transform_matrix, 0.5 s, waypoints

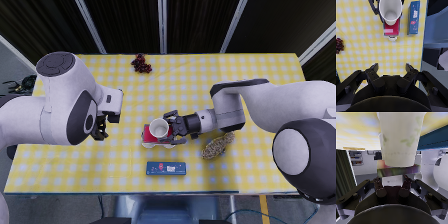R 416 30 127, -27 96 3, -96 -27 0, 58. L 414 206 216, 0 0 -100, -100 2 0, 85. Camera 197 -3 835, 39 0 -92, 2 -100 1
right matrix: -0.008 -0.964 -0.266 0.416 0.032 -0.266 0.963 0.030 -0.999 -0.001 0.033 0.127; gripper: 0.058
left matrix: -0.024 -1.000 0.001 0.414 -1.000 0.024 -0.004 0.206 0.003 -0.001 -1.000 0.216; gripper: 0.085

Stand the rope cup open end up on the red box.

right matrix: -0.019 -0.964 -0.266 0.421 0.036 -0.267 0.963 0.009 -0.999 0.009 0.039 0.128; gripper: 0.080
left matrix: -0.024 -1.000 0.001 0.414 -1.000 0.024 -0.003 0.205 0.003 -0.001 -1.000 0.216
